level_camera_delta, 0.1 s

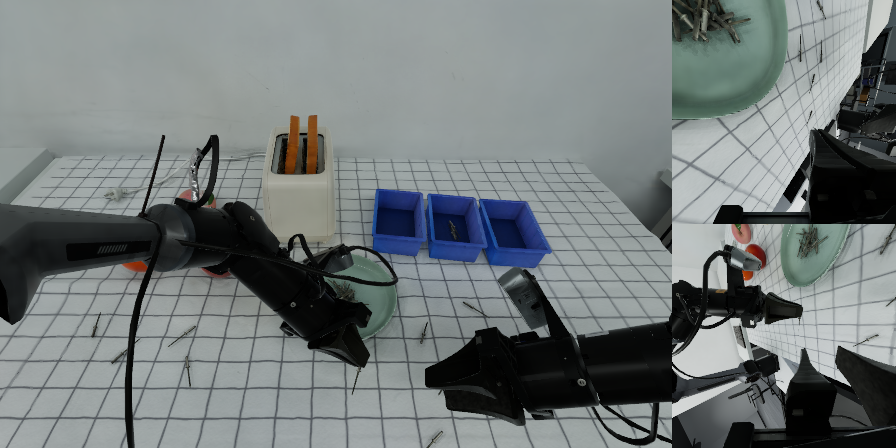R 124 376 165, -77 62 15, 61 79 -10, 37. L 35 428 226, 65 72 -24, 65 -69 -33, 2. Camera 513, 1 67 74, 100 -2 0

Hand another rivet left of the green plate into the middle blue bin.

R498503497498499502501 L547477485486479478498
